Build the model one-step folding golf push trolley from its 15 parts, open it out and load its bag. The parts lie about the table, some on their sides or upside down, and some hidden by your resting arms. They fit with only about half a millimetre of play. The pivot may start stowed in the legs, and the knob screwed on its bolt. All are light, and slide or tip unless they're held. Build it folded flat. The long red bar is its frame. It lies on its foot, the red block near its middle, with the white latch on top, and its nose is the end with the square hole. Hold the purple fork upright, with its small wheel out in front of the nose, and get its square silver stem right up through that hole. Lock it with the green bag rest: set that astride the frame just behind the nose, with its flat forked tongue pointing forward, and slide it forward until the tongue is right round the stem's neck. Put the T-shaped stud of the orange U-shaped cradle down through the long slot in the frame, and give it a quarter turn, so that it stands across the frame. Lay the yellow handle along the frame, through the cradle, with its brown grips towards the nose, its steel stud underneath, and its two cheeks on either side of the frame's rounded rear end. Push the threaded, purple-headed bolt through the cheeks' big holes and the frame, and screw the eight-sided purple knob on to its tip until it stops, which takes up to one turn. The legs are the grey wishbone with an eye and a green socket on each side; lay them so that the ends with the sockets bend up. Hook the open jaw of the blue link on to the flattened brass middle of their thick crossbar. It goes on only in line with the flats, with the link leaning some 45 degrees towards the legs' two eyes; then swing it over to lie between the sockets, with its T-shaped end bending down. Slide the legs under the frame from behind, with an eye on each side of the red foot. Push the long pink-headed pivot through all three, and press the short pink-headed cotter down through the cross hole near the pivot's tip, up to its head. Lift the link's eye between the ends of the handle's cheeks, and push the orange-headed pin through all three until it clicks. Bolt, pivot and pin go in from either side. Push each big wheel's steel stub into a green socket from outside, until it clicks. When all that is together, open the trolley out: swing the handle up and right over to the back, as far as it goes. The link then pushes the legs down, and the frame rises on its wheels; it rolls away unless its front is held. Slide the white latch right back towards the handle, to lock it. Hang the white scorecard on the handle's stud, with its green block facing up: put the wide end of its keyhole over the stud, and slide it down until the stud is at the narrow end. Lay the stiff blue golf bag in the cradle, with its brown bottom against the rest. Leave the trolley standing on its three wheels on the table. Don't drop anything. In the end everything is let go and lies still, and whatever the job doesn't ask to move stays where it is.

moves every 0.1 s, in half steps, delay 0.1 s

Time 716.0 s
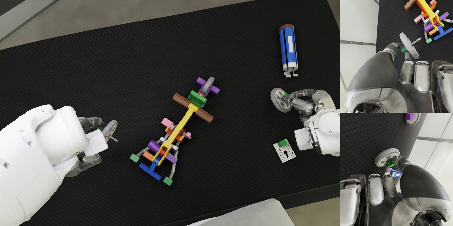C575 R583717320440570538420446473018e643628248 L461686292556568547463571441015e436581224

L502600507494502498490e482572551
L502618501492502497490e482586553
L503622491492502497490e484592545
L503614484e486586533
L501594484496500499490e490572522
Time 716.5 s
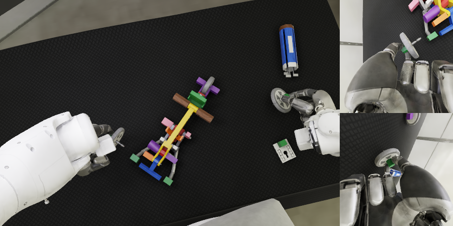C575 R583717320440570538420446473018e643628248 L462716292558569543463569438015e432599234

L500558487e494544513
L501522492e499516504
hold
hold
hold
